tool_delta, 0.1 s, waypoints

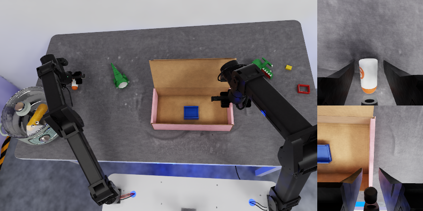R 182 831 349, 1 100 6, 100 -1 -5, 30. L -546 924 566, 0 93 37, 100 -1 4, 54. Camera 944, -12 91 40, 99 13 0

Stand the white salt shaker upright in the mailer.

R500501499500501500499 L499500501500499500501
